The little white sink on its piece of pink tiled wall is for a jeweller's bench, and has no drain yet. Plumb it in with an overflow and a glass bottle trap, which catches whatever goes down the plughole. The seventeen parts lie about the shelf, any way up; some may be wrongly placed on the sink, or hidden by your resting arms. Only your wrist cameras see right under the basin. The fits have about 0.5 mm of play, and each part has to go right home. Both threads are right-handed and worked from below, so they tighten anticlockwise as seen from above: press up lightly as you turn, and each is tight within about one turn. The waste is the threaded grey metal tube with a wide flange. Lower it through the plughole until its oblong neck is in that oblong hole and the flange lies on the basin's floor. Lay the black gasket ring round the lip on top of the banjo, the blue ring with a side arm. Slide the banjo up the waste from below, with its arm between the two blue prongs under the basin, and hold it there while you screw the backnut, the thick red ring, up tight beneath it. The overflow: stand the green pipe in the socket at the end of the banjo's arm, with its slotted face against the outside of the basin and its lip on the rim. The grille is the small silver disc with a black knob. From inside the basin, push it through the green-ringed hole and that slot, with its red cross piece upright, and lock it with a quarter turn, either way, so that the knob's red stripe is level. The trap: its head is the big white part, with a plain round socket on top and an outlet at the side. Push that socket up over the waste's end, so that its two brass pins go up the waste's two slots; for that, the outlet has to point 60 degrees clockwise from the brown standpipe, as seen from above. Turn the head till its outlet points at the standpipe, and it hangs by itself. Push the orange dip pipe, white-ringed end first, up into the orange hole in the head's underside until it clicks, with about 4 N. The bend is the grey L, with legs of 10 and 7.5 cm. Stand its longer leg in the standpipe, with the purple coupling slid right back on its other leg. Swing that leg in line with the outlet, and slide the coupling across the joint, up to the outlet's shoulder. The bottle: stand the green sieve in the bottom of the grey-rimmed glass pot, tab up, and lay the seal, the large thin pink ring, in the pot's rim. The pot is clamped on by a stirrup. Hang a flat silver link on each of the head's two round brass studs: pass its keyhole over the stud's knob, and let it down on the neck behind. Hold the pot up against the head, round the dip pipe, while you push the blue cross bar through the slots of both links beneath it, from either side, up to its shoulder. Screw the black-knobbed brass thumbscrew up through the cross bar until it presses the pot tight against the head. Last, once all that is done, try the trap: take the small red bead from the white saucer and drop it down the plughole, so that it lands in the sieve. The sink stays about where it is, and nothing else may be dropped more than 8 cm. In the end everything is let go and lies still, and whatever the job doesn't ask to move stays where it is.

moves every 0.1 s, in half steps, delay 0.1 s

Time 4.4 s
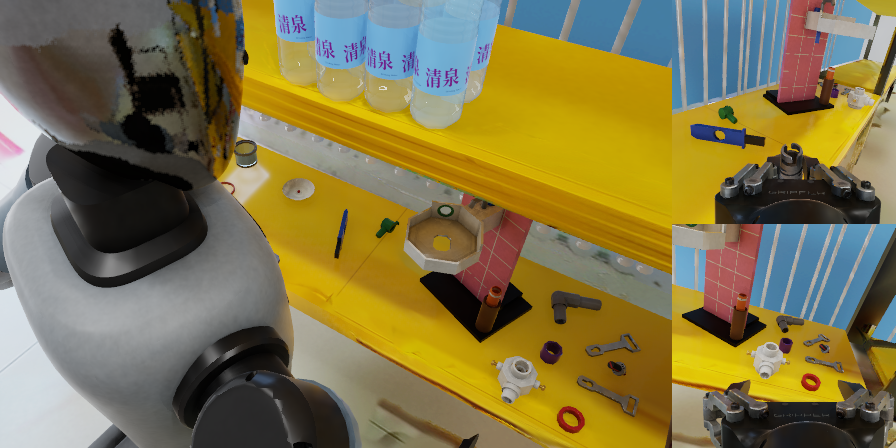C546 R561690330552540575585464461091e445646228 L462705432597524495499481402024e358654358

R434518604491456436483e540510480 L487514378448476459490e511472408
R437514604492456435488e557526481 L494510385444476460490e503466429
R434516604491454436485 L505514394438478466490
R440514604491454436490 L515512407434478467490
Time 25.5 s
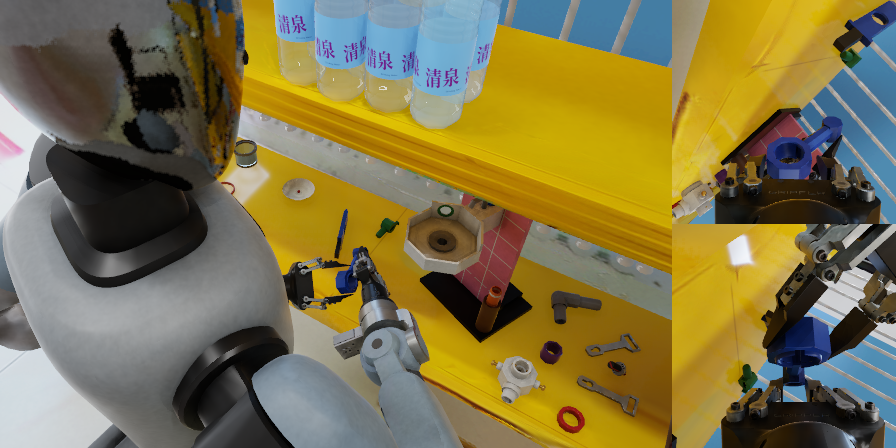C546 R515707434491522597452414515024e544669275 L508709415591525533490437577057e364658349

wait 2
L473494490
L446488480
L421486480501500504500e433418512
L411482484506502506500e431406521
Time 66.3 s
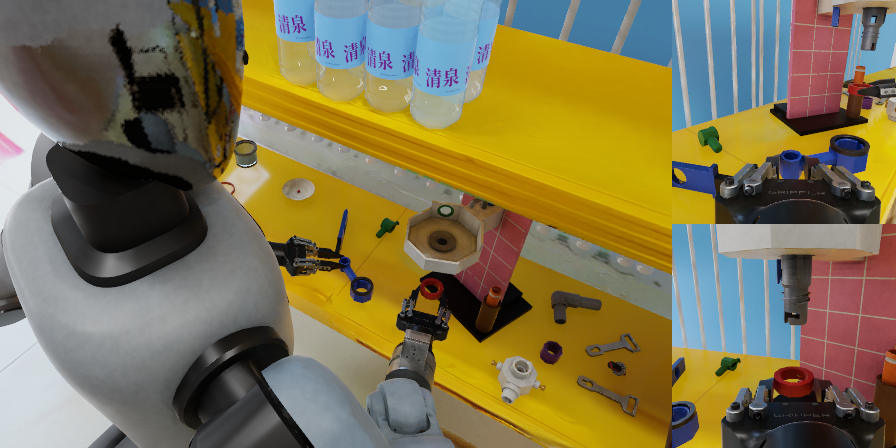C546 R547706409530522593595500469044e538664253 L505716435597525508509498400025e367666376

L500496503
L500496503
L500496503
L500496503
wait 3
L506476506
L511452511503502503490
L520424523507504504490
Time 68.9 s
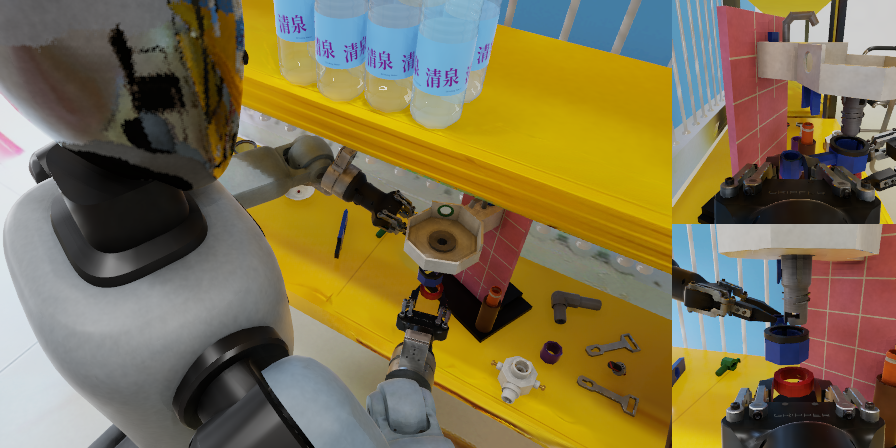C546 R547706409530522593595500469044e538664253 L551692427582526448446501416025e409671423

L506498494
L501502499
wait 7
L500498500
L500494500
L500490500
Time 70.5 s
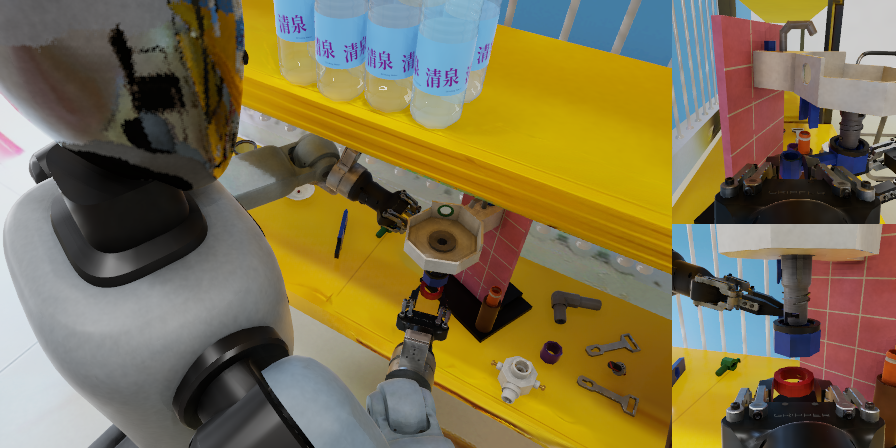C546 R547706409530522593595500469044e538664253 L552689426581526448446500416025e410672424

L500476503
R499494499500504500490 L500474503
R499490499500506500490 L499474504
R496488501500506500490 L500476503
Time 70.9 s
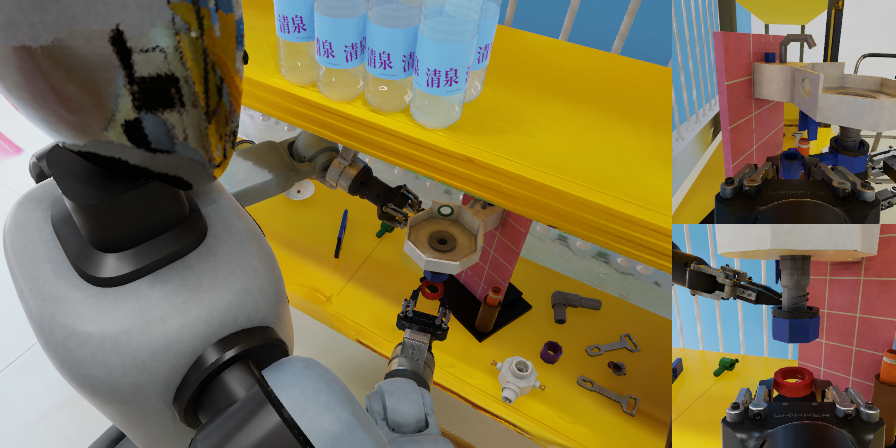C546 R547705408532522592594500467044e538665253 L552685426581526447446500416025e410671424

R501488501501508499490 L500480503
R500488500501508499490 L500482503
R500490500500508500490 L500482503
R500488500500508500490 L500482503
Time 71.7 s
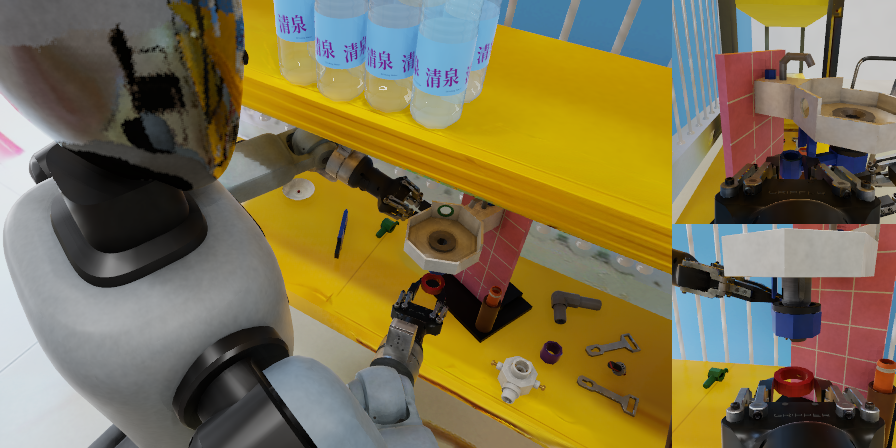C546 R547701408542522588590500457044e534668255 L552681426581526448446500416025e410670425

R499486501500508500490 L500486503
R501488499500508500490 L500486503
R500488500501506501490 L499486501
R501488499500508500490 L500484500
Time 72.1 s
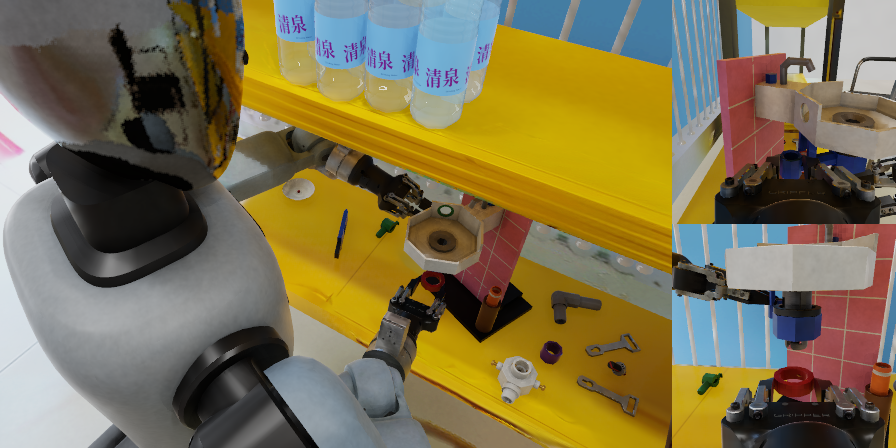C546 R547699409547521586588501452044e532670256 L552679426581526448446500416025e410670426

R500488500500508500490 L500484500
R497488500500506500490 L500484500
R501490499500508500490 L500484500
R500488500500508500490e480516508 L500486500
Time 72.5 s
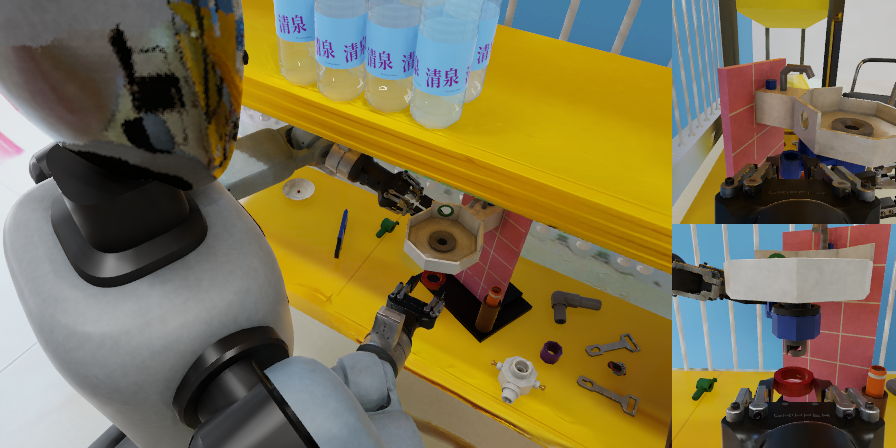C546 R547697408551522583585500447044e530672258 L552677426581526448446500416025e410670426

R499488501500508500490 L500486500
R501488499500508500490 L500488500
R501488499500508500490 L500488500
R501488499501508499490 L500488500
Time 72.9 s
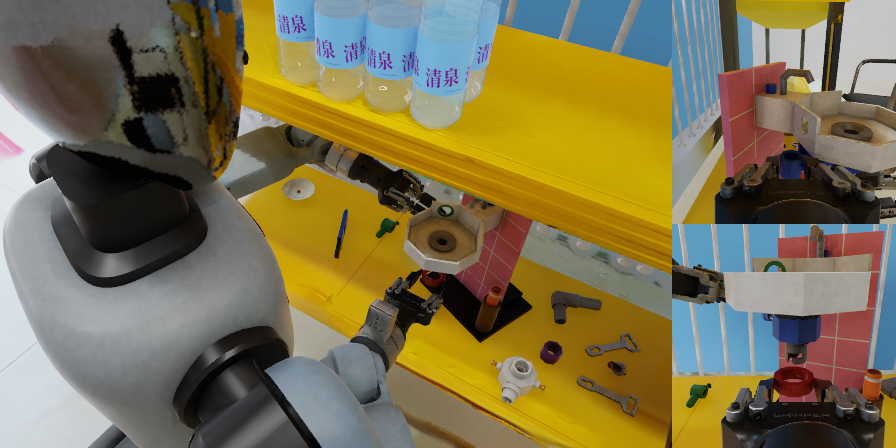C546 R547695408556522580582500443044e527675260 L552676426581526448446500416025e410669427

R500488500501506499490 L500488500
R501492499500506500490 L500490500
R501490499499508499490 L500492500
R500492500 L500494500
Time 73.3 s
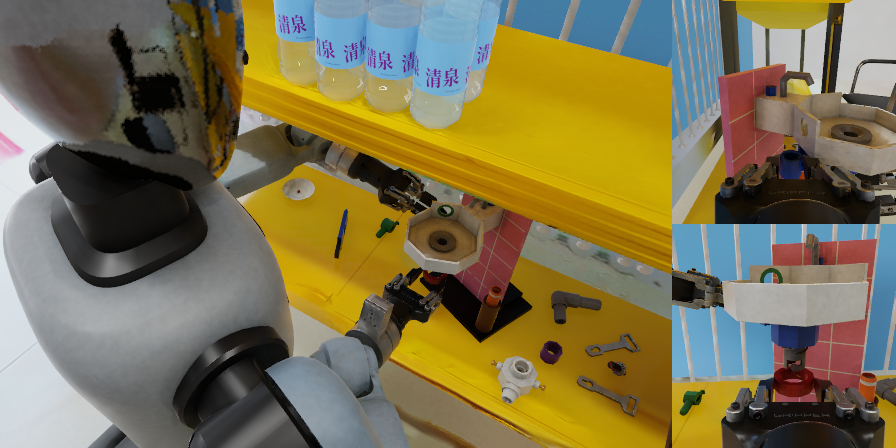C546 R548693408560521577579500438044e525676262 L552675426581526448446500416025e410669427

L500494500
L500496500
hold
hold
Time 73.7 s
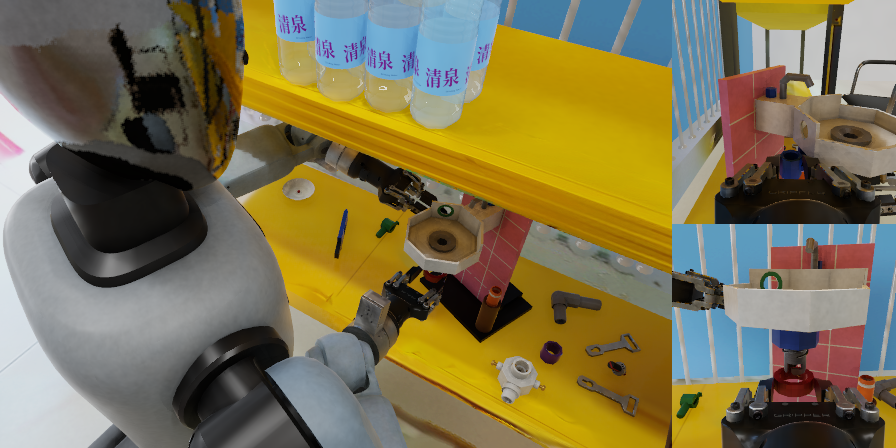C546 R547692408561521577578500438044e524677263 L552675426581526448446500416025e410669427

hold
R501498499500500503490
R500496497
R501494499
R500496500
R501496499
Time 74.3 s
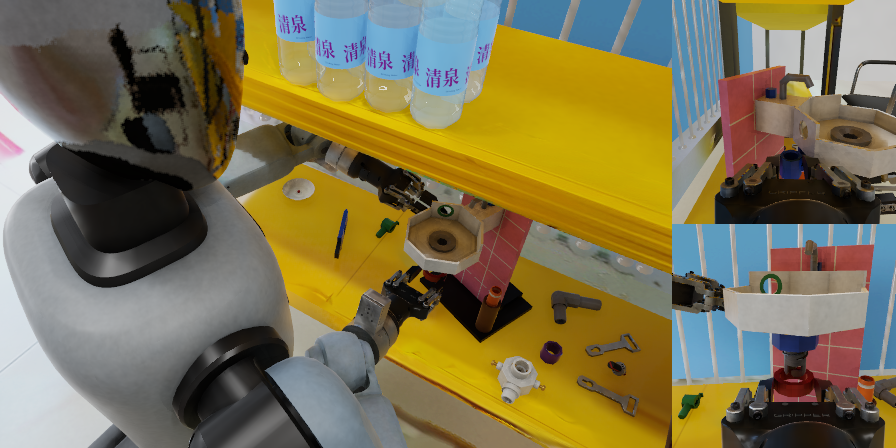C546 R547692408560522577578500438044e524677263 L552675426581526448446500416025e410669427

R503494500
R503492500
R503490500
R503488500
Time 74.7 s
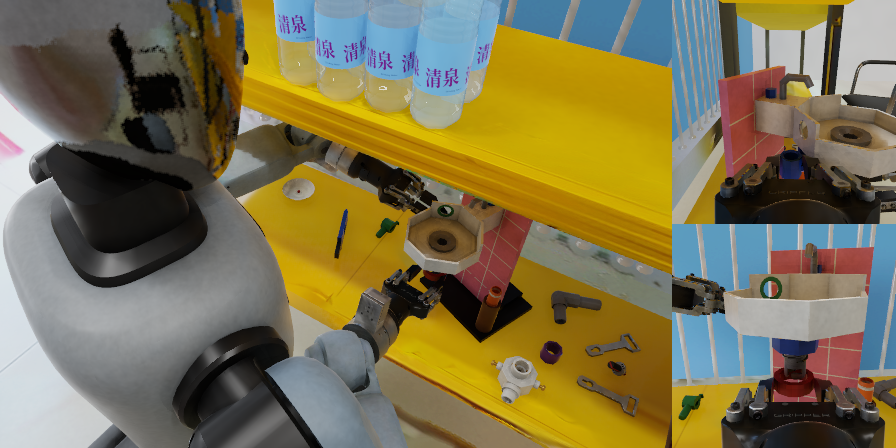C546 R547690408560522577578501438044e525677263 L552675426581526448446500416025e410669427

R503486500
R503484500
R503482500
R501482501
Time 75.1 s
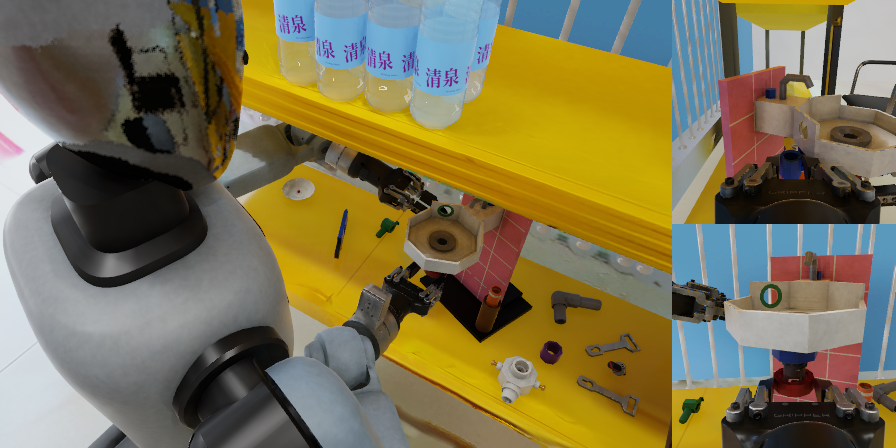C546 R547688408560522577578500438044e525677263 L552675426581526448446500416025e410669427

R501484501
R501486501
R501486501
R501488501
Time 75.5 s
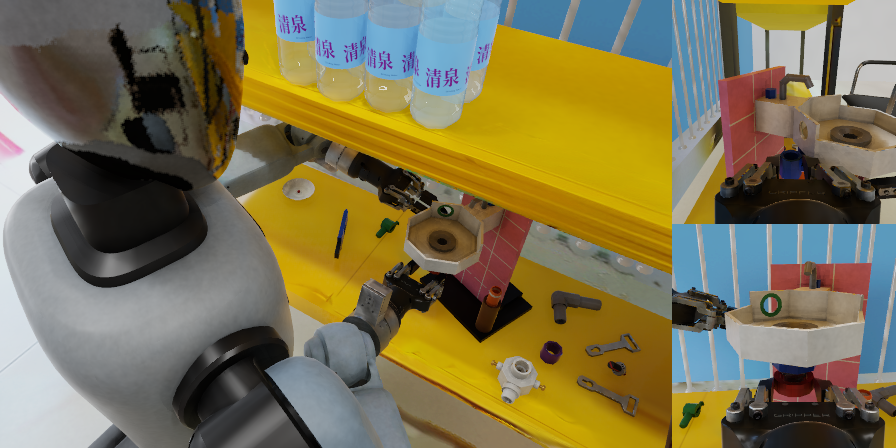C546 R547685408561522577578500438044e525677263 L552675426581526448446500416025e410669427

R501488501
R500490500
R500490500
R501492501
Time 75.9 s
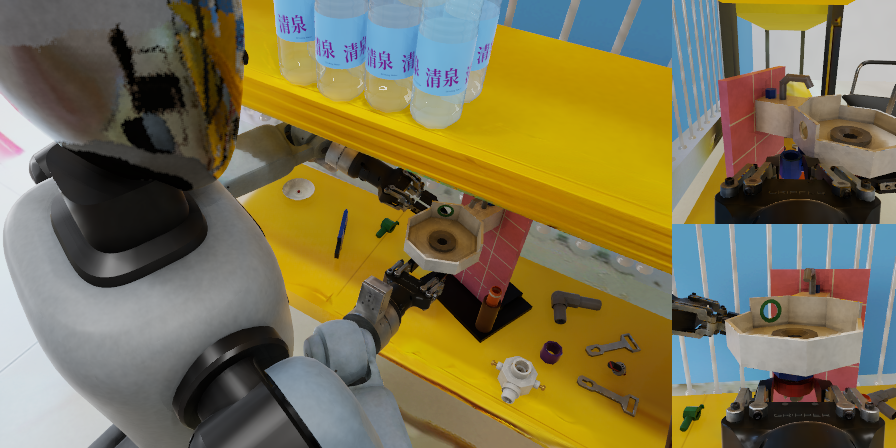C546 R547684408561522577578500438044e525677263 L552675426581526448446500416025e410669427

R501492501
R501494501
R501494501
R503496500500496500490
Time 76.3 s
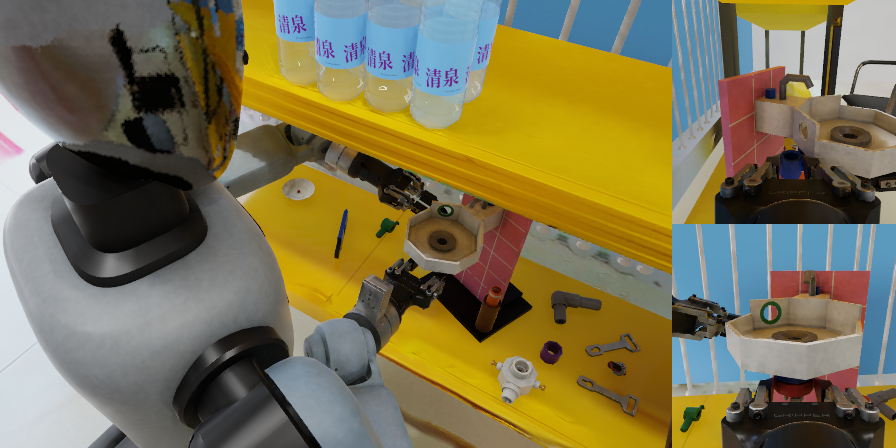C546 R547683408560522577578500438044e526676263 L552675426581526448446500416025e410669427

R503496500500494500490
R503494500501488499490e513484476
R503494500501482499490e520476466
R506496497500476500490
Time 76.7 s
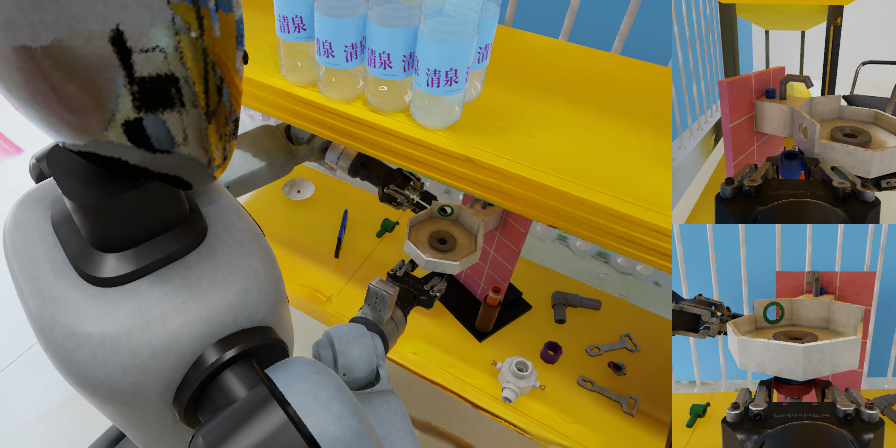C546 R547683408554522582584500445044e529672258 L552675426581526448446500416025e410669427

R504496499500472500490
R506494500501468499490
R506496500501464499490
R506496500500464500490
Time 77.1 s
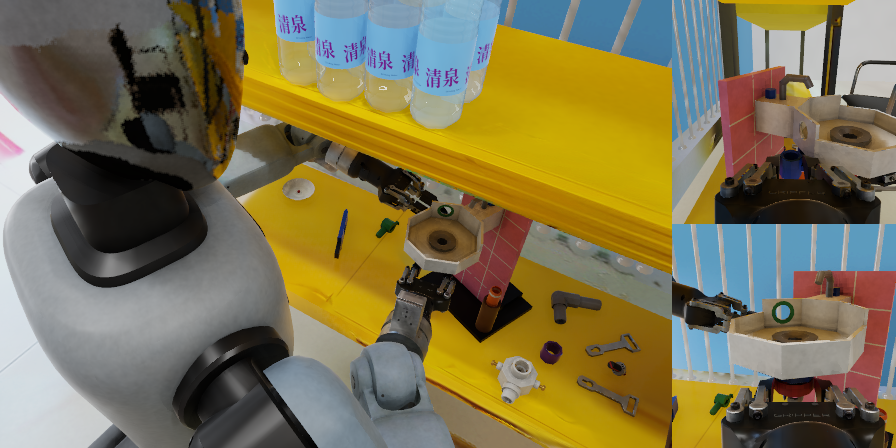C546 R547683408532522592594500467044e538662250 L551675426581526448446500416025e410669427

R507496501500464500490
R507496501501464499490
R508498500501464499490e523466489
R508498500500464500490e520476497
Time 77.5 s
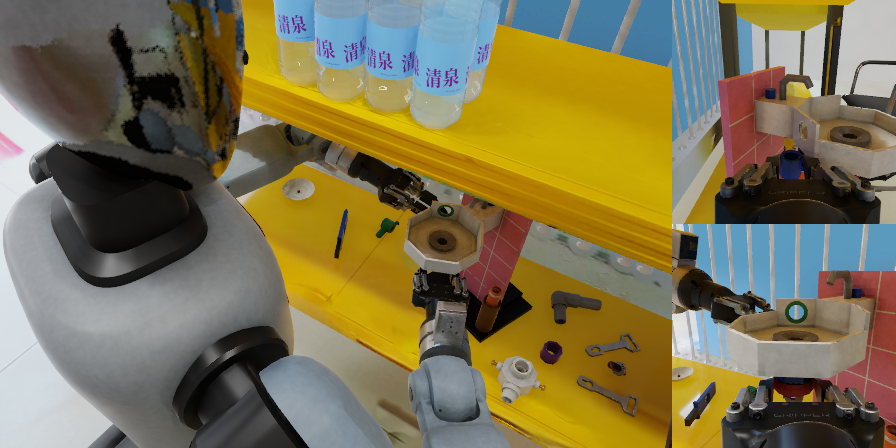C546 R547683408506522597600500494044e546652246 L551675426581526448446500416025e410669427

R508496500500464500490
R508496503501464499490
R508498503501466499490
R508498503500466500490
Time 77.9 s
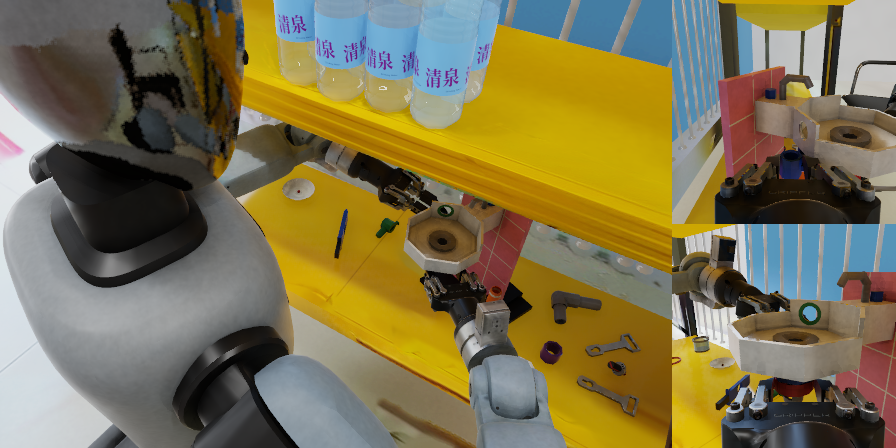C546 R546683408479521595598500522044e551649248 L551675426581526448446500416025e410669427

R508498503500464500490
R508498503500464500490
R507498504501464501490
R507498504501464501490e521516567
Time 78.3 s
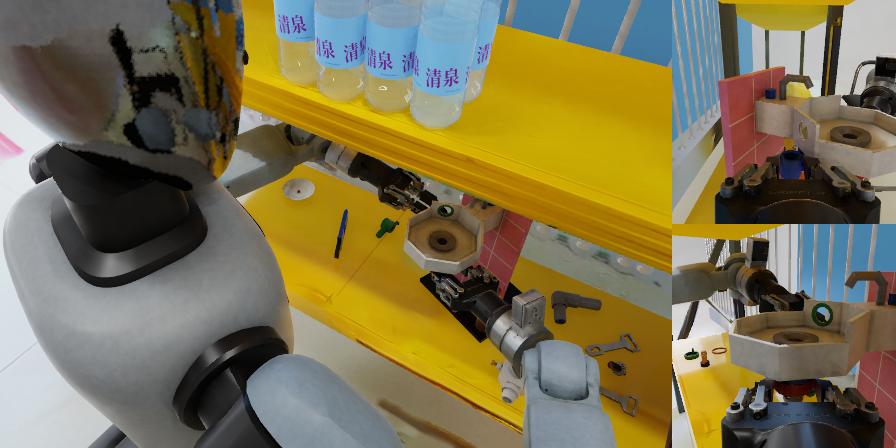C546 R546683408454522586588500547044e556649258 L551675426581526448446500416025e410669427

R507498504500464500490e519514574
R506498503500468500490
R504498504501468501490
R503498503501474501490
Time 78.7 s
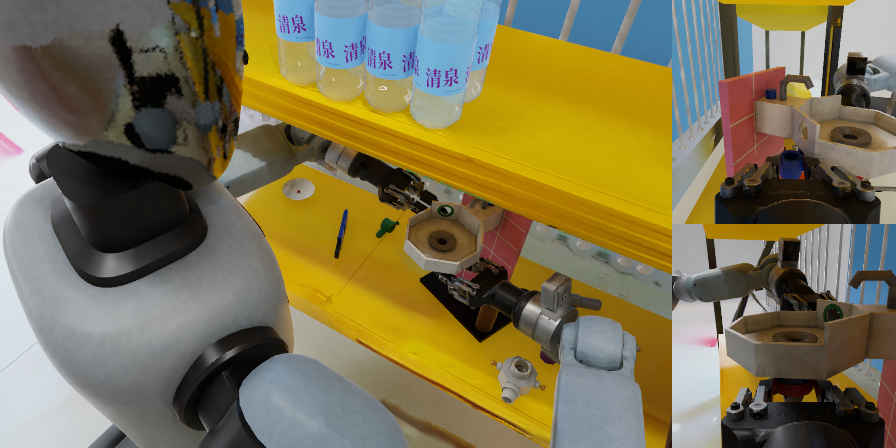C546 R546683408433521571573501568044e560650271 L552674426581526448446500416025e410669427

R501498501500480500490
R501498499500486500490
R500496500500490500490
hold
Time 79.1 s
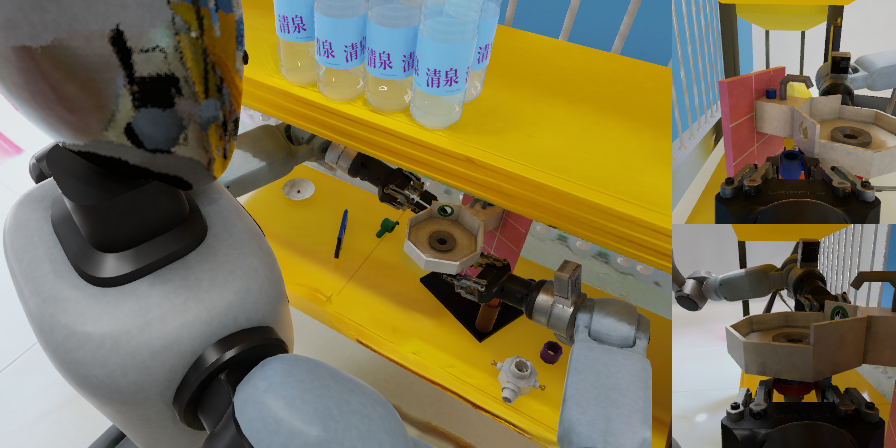C546 R546683408426522563565501576044e562650280 L552675426581526448446500416025e410669427

hold
hold
hold
R500498500503500500523 L500500500500500500514
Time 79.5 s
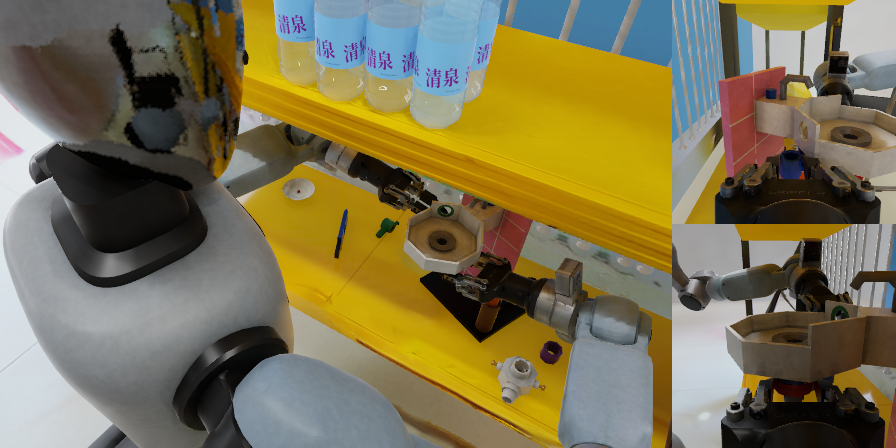C546 R546683408425522563565501576044e562649281 L552675426581526448446500416025e410669427

R500498500501500501523 L500500500500500500505
R500500500500500500517
R500500500500500500505
hold
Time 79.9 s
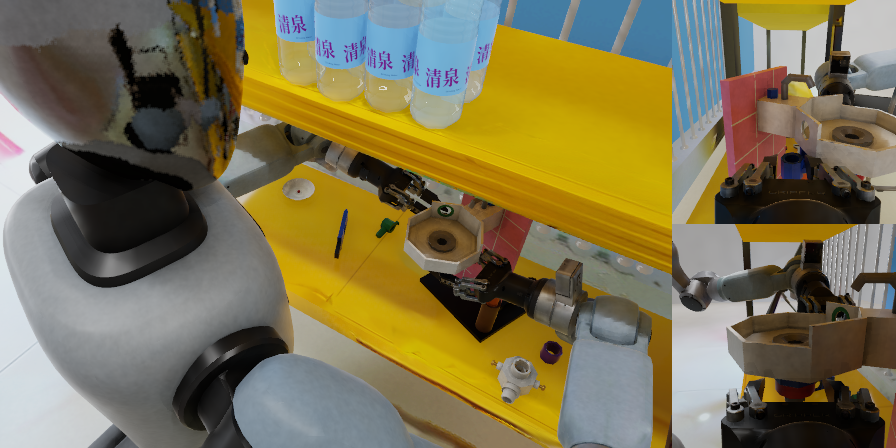C546 R546683407425521563564500577065e562650281 L552675427582526448446501416030e410669427

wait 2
R500500500500504500500 L500498500
R499500499501506501500 L500498503
R496502496501514501500 L482494515
R497502500503522503500 L464488527
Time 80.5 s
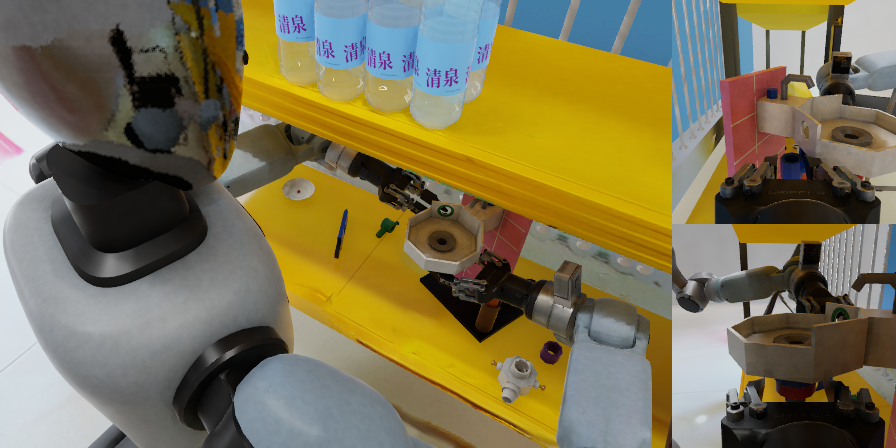C546 R546683408429520567569500573065e561650276 L550674427581526447445500416029e408668427

R493502496503528506500 L454486536500496500500
R492502497504534504500 L452488539500490500500
R489502494503534503500 L462498538501480501500
R486498497504534504500 L474506537500470503500
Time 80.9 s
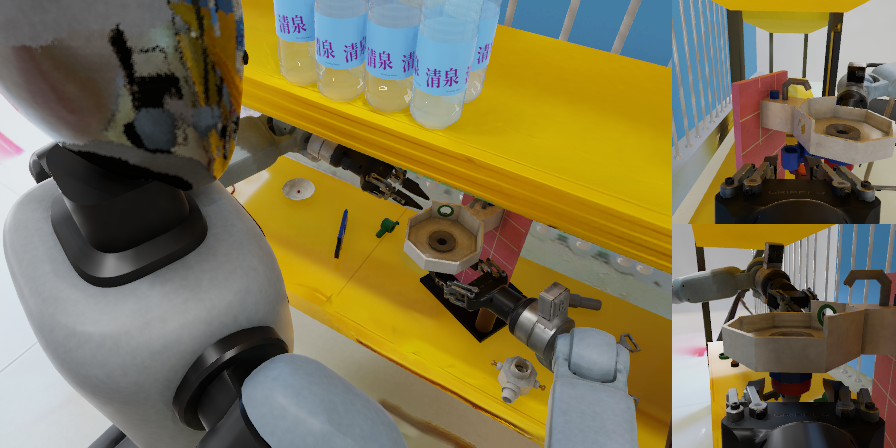C546 R547684408447517583584500554065e556652263 L542672435584526453451500413029e400667425

R487496498506534503500 L481514532499464501500
R487500498506534503500 L484518532500462503500
R489498500506536503500 L486524528500462503500
R487498498506536503500 L484524530501462501500
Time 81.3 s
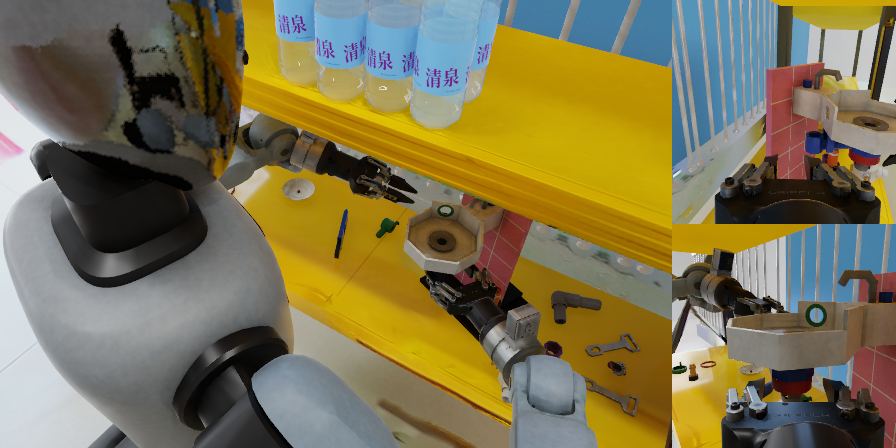C546 R547684409471513595596501529065e549653252 L539675442593527477476499403029e391670415

R487496496506534503500 L484532530499462501500
R490496499504534501500 L484534532499462501500
R493496499501534501500e453528478 L484540532500462503507
R492496500500534503500e449534486 L484544532500462503507
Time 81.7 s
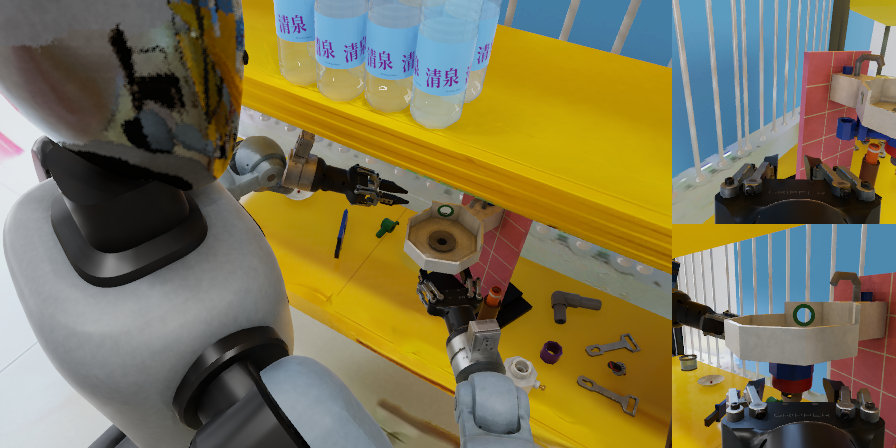C546 R547684409497510599600500503065e541657246 L536683448596529504504499400031e387675400

R493496499501530501500 L484548530497462503507
R494496500500524500500 L483554531497462503500
R497498500500516500500 L484558530500462503505
R496498499500510500500 L484562530500462503500e515516438
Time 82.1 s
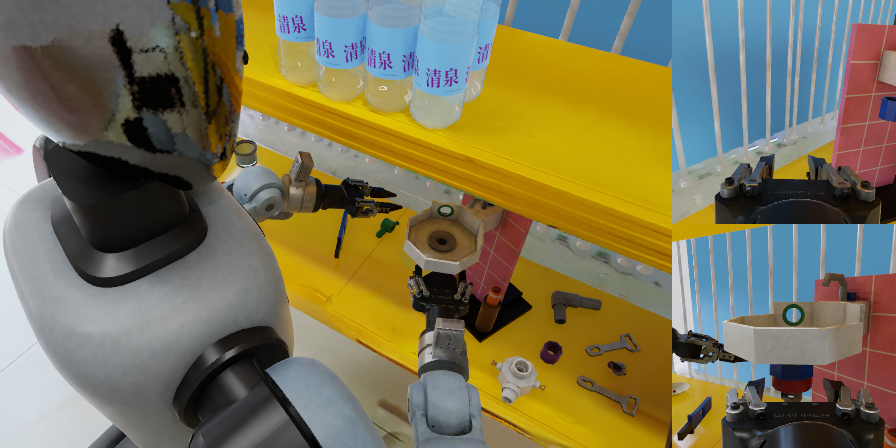C546 R547683409515510598599501485065e535661245 L533693456590530530532499405038e389680385

R499500499500506500473 L486568528497462503505e519514448
R497500500500502500473 L486574528499464504500
R499500499500500500481 L491550514497478503500
R499500499500500500495 L490552515497480503500
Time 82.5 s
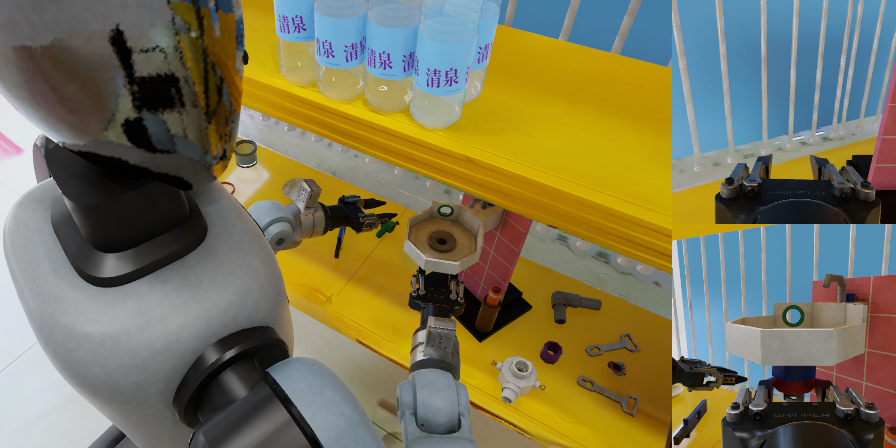C546 R547683409518510598598501482044e533663245 L531704460581532549552499415043e393683375

R500500500500500500495 L486558528500472503500e517506489
R500500500500500500495 L491558517499476504500e511504503
R501500499500498500505 L493546513500482503500
L491536517501484501500
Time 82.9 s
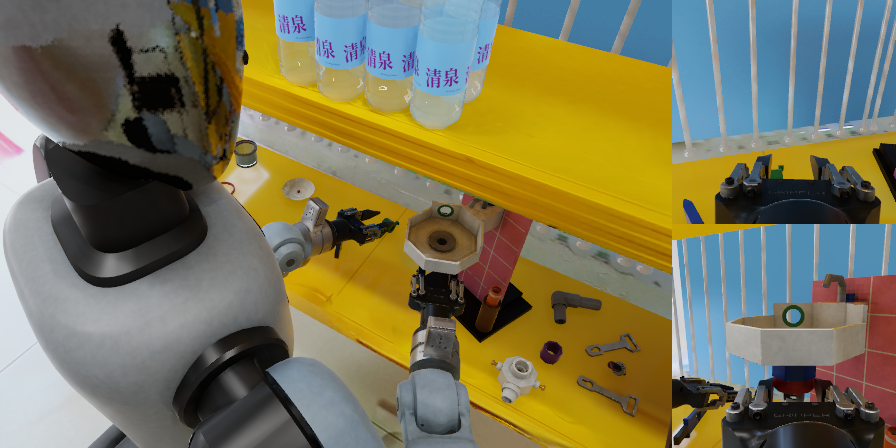C546 R547683409517510598598501483044e534663245 L529713465571532562566500425043e396684373

L491538514500484503500e508504511
R503500500500498500500 L493528516500486503500e500500525
L496522510501492501500
L496518510501492501500
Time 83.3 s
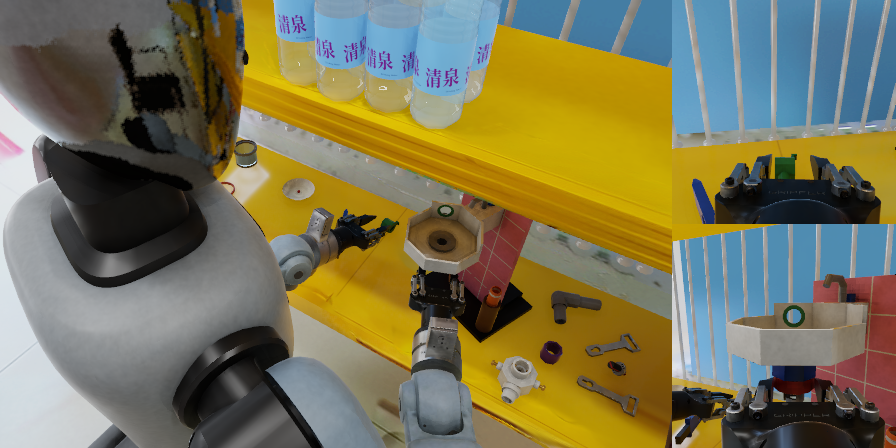C546 R547683409516510598599501484044e534662245 L528718467565533568572500431043e398685374

R501500499500498500500 L493518510500492503500
L497510506e491496531
R503500500499490499500 L497504503e484492541
R503500500499480499500
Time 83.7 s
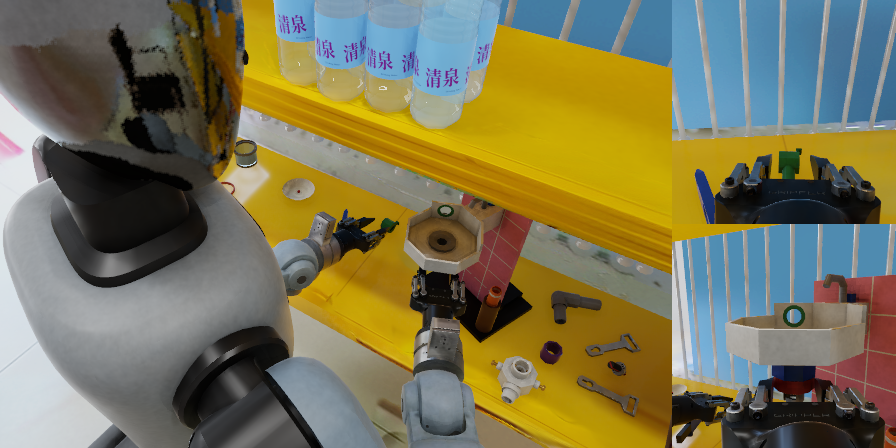C546 R547683409513510599599501487044e536661245 L527720468563533570574501433043e398685376

R506500500499472499500
R506500500500468500500 L497500506
R506502500501466499500e525488514 L497500506e490494524
R507502501501466499500e525496523 L496500504e488494528
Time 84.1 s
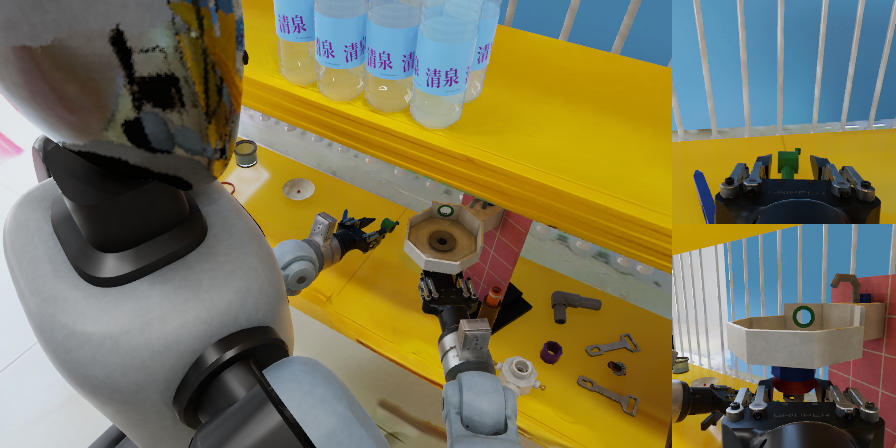C546 R546683409489510599599500511044e542657247 L527720468563533571575500434043e397684379

R507502501500468500500
R507500501499466499500
R506500503499466499500
R506502503500466500500
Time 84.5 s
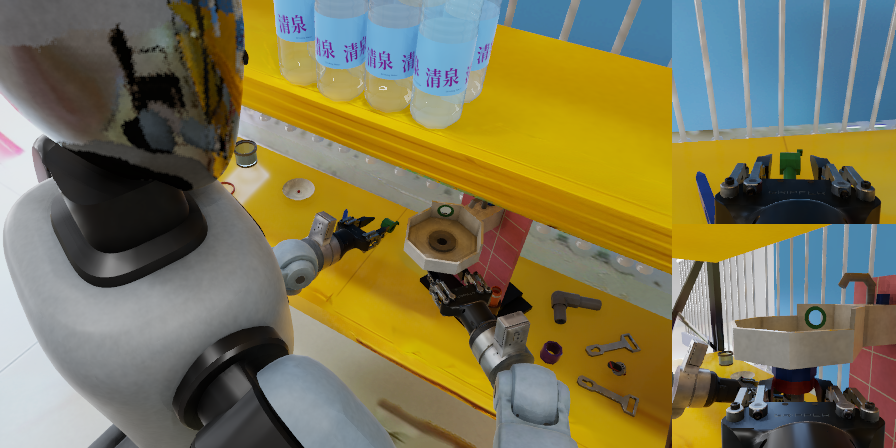C546 R546683409465511593593500536044e548656254 L527720468563533570574501433043e396683382

R506502503500466500500 Le491494523
R507502501500466500500 Le493494521
R507502501500466500500e522508574
R506502503500466500500e521506581
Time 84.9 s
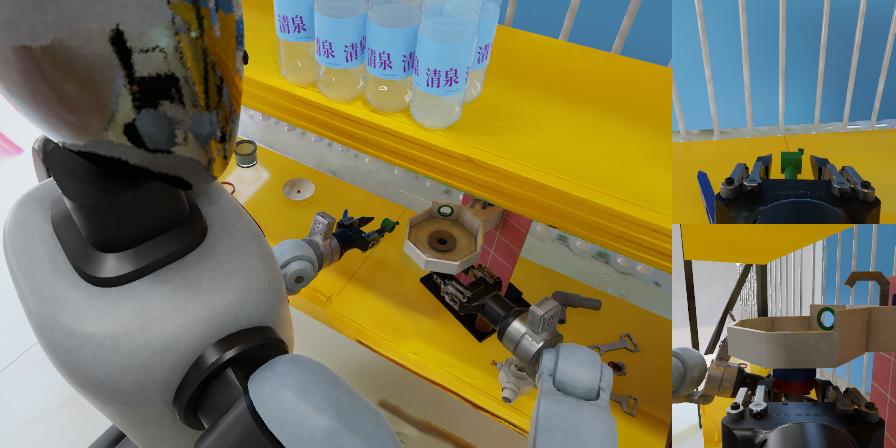C546 R546683408442510581581501559044e554656267 L527720468563533570574501433043e395683384

R506500503500466500500
R504502501500466500500
R504502501500472500500
R503502500499478499500
